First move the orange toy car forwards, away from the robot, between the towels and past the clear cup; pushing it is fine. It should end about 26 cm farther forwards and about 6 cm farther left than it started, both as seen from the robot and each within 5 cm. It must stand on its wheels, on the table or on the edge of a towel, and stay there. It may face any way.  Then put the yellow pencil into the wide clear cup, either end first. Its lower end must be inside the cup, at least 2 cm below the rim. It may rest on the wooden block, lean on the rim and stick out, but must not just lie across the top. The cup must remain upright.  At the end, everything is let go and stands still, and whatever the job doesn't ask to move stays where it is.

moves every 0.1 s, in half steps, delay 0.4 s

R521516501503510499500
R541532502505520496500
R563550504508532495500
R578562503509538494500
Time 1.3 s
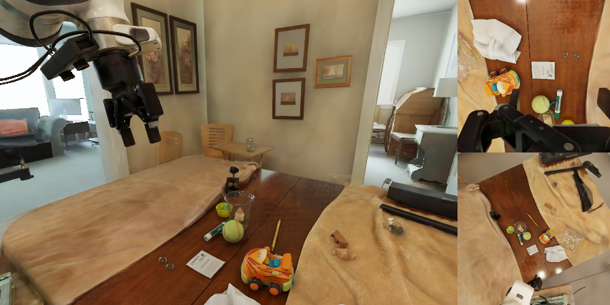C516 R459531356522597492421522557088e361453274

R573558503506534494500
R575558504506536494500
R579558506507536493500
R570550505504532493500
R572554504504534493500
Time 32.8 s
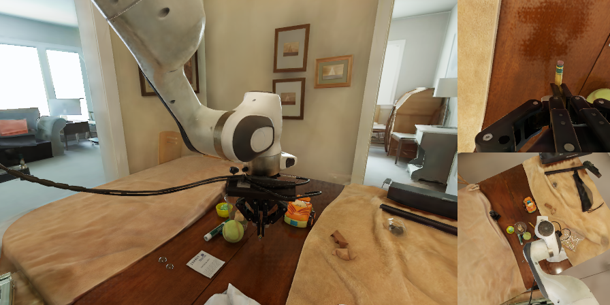C516 R521589374503600497402504521006e445462306

R526408492450478493494
R527408498450478493494
R524410510450478493494
R524414522450478493494
R521428543452480494494
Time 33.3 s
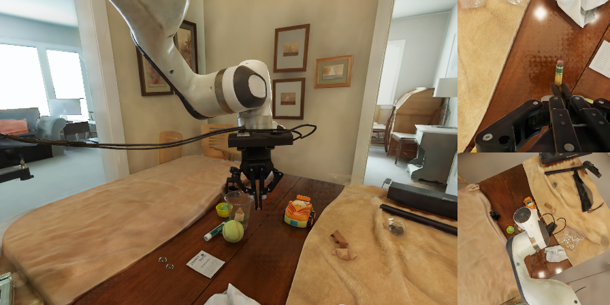C516 R519571373505594468400507504006e439459315

R518442558452480494494
R519462573452480494494
R518476581453480492494
R523494566466486494494
R522504563471490494494
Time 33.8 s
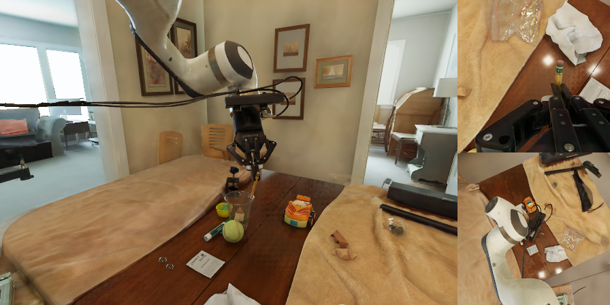C516 R517553377513580441401507487006e438462326

R525506555473490495494
R528504554474490493494
R527504547479492492494
R524506545482494491494
R523504540485494491494
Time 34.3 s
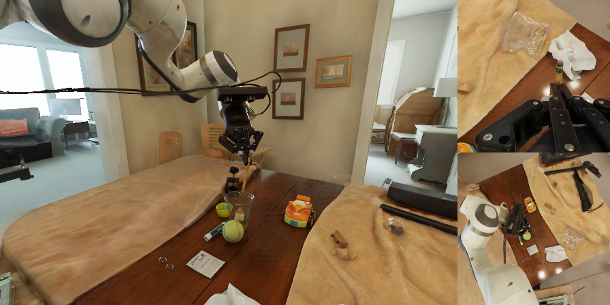C516 R514549387520566427403502476006e440471339

R525502536485494491494
R524502533486494492494
R524502533487496490494
R522504532487496490494
R522504532487494490494
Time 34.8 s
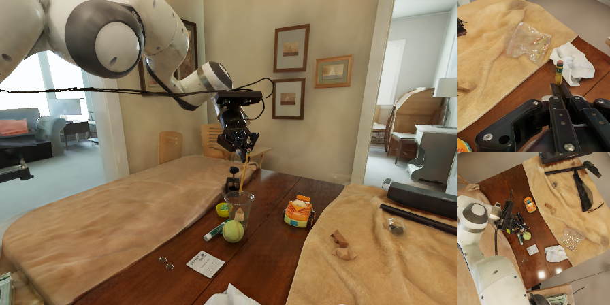C516 R513549393524556420405498470006e441480350

R522504530490496489494
R523502524493496489494
R526502518497498489494
R527500514497498489494
R528498512497498489494
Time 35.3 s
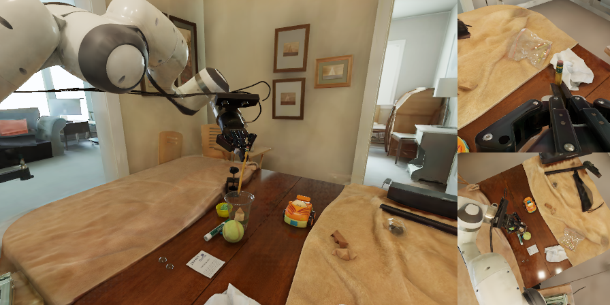C516 R512549397526550417406495468006e440485355

R526498511497498489494
R519502511498498492494
R511504509
R506504506
hold
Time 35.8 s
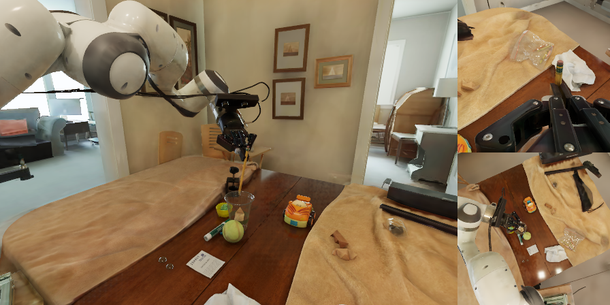C516 R514549398527548417406497467006e439487357

hold
R501496498
hold
hold
hold
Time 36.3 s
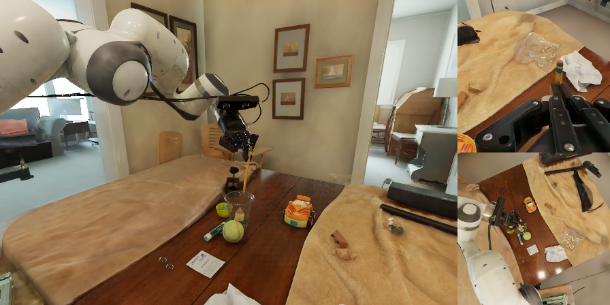C516 R515550400529547417406499467006e439490358

hold
R498520499
R499540502
R500570507
R501592510
R503592514
R503592518505502496494
R504582521506502494494
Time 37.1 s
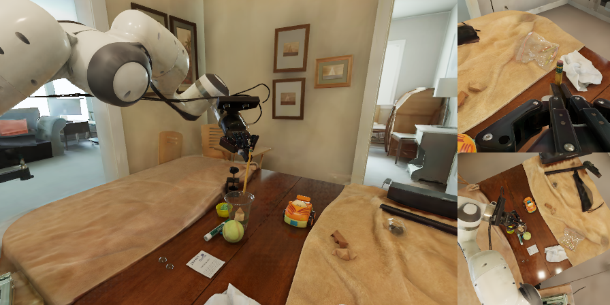C516 R515552399528547416406498467006e439492359

R505572522508502495494
R505564522508502495494
R505548519508502495494
R506542518508502495494
R506538518508502495494
